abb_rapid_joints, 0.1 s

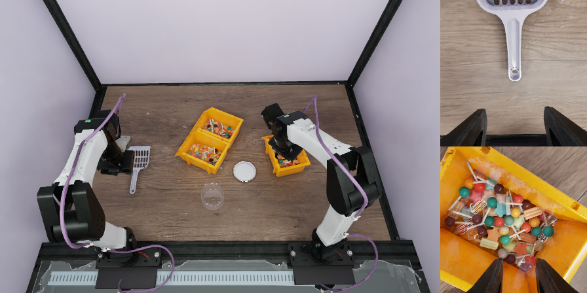R joints 23 99 73 -57 20 67, 327 -228 105, 21 -28 -94, -72 -69 4, 25. L joints 5 85 67 -73 0 6, 240 332 135, -2 0 -100, 0 -100 0, 45. Camera -167 4 965, 52 1 -86, -1 -100 -1
T_ROB_R: MoveAbsJ [22.8,98.9,72.8,-57.4,19.8,67.4], vmax, fine, tool0;
T_ROB_R: g_MoveTo 25.1;
T_ROB_L: MoveAbsJ [5.4,85.1,67.1,-73.0,-0.3,6.2], vmax, fine, tool0;
T_ROB_L: g_MoveTo 44.9;

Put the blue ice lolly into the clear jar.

T_ROB_R: MoveAbsJ [22.6,99.0,73.9,-56.3,19.3,66.7], vmax, fine, tool0;
T_ROB_R: g_MoveTo 25.8;
T_ROB_L: g_MoveTo 45.1;
